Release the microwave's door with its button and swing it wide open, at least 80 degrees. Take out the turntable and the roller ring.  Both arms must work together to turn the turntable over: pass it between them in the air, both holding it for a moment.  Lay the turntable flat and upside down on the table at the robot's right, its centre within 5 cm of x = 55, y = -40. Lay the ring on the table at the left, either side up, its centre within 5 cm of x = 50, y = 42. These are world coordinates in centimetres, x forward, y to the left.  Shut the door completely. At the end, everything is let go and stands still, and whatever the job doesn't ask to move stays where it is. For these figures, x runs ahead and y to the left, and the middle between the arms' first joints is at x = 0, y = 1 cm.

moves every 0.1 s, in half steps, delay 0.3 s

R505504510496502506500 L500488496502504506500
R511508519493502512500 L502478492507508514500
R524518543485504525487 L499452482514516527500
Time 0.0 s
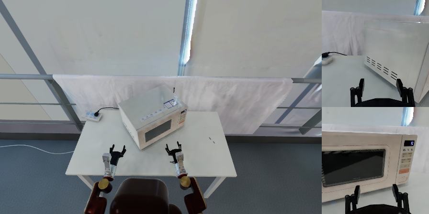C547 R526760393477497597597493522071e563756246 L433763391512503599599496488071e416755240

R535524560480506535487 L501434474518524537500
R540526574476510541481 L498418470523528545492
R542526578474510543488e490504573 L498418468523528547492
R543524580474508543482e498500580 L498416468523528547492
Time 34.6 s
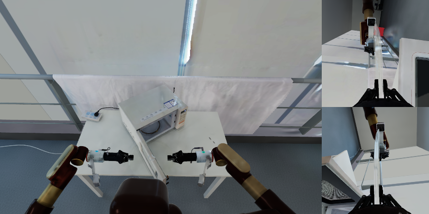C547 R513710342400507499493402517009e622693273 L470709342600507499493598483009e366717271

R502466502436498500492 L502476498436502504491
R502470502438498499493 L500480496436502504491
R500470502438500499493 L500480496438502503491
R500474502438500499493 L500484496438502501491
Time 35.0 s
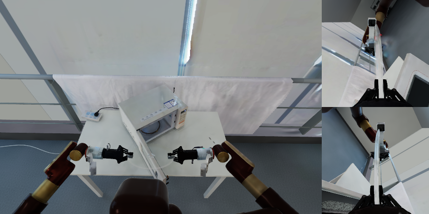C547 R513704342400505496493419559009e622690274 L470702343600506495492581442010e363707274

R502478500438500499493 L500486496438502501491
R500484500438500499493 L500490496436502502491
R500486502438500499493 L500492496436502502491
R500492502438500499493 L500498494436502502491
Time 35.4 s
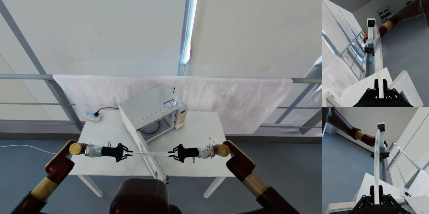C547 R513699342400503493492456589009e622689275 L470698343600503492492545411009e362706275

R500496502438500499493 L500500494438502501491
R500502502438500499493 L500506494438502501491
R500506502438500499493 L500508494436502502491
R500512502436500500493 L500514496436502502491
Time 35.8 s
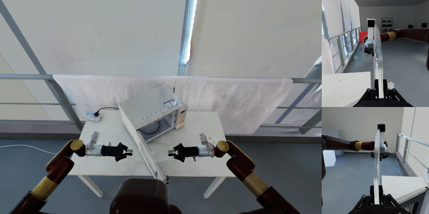C547 R513696342400500492492502600009e622689275 L470696343600499492492498400009e362705276

R500516502436500500493 L500518496436502502491
R500522502436500500493e500514498 L500524496436502502491
R500524502436500500493e500516498 L500526496436502502491
R500530502436500500493 L500530496436502502491
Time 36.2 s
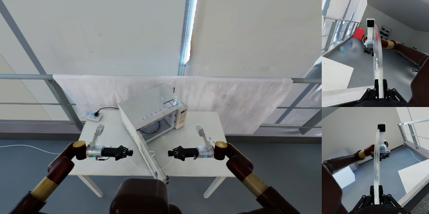C547 R513697342400496493492548587009e622689275 L470697343600495493491452413009e362705275

R500532502436500498493 L498532494436502500492
R500534500436500498493 L498536494434500500492
R500538500436500500493 L500536496434502502492
R500534502444500499492 L500534496444502501492
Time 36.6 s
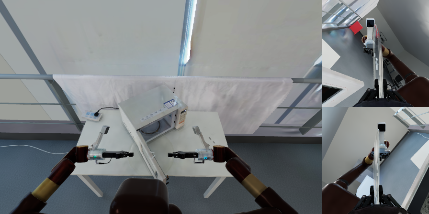C547 R513702342400494496492583555009e622691275 L470702343600492495491417445009e362705274

R500530502454500499492 L498530496454500501492
R500520500468500500492 L500520496468500500492
R500516502478500499492 L500514498478502501492
R500508502490500501492 L500506498490502501492e496484504
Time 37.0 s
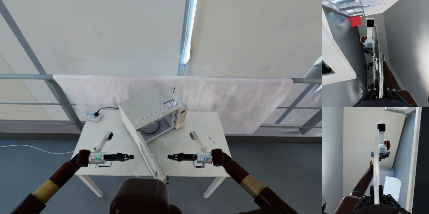C547 R513708342400493499493599514009e622692275 L470709343600491499491401486009e362704273

Le496484504
L498498496
hold
hold
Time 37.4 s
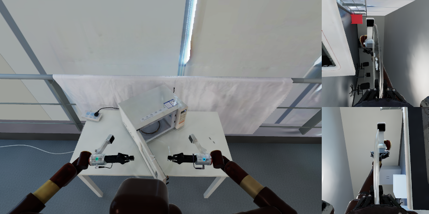C547 R513711342400493500493600500009e622692276 L470711343600491500491400500009e361703274

hold
L500500498502500500508
hold
R500498502500500502492 L500498498500500500514
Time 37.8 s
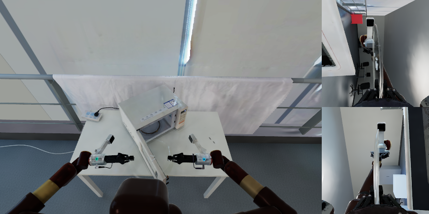C547 R513711342400492500492600501009e622692276 L470711343600491500491400499009e361702274

R500498502498500504492 L500498498500500500514
R500500500498500506493 L500498500500500500529
R500500500498500506493 L502496500500500498520
R514502501498504504494 L498496498500500498524e498486504
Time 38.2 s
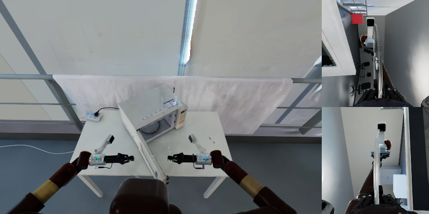C547 R513711342400492500492600501008e622692276 L470711342600491500491400499017e361701274

R526500503500508504495 L494494498500500498514e496482502
R553498509500516504495 L486498503502500502510
R569496514498520504495 L480500505504498502500
R594504525498526502495 L477502515523494509500
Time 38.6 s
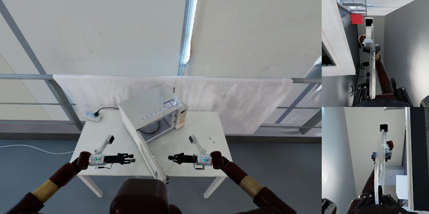C547 R515711342401488501488599501006e622692275 L470711342600491500491400499048e361700274

R608506530500530500495 L479502523539490516500
R622518539500534498495 L482496535553486521500
R625526543498536498495 L484496537561484525500
R619544547496536498495 L484492537563486524500
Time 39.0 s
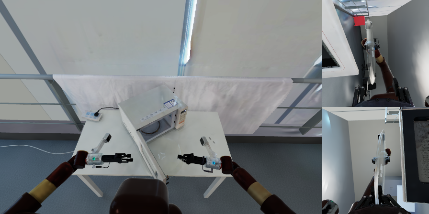C547 R530712346402488515488599502006e623688266 L466711344600495502496401488054e360698272

R611556546496536498495 L486494535563488524500
R599578545496534496495 L488494533564492526495
R591588543496532496495 L490494531564496528495
R585594543494532496495 L490492529564502530500
